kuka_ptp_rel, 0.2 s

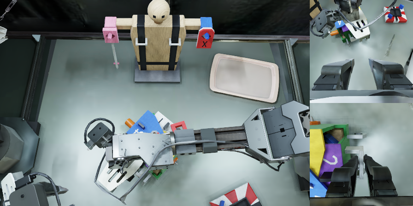R joints 4 48 -44 0 87 46, -54 83 74, 0 -3 -100, -76 65 -2, 8. L joints -59 -18 37 47 74 -101, -138 212 201, 33 -62 -71, -89 -46 -2, 29. Camera -176 27 808, 40 0 -92, 2 -100 0

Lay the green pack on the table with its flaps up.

R: PTP_REL {A1 -0.03, A2 0.03, A3 0.47, A4 0.03, A5 -0.70, A6 -0.06}
R: GRIP(0.0)
L: GRIP(29.6)
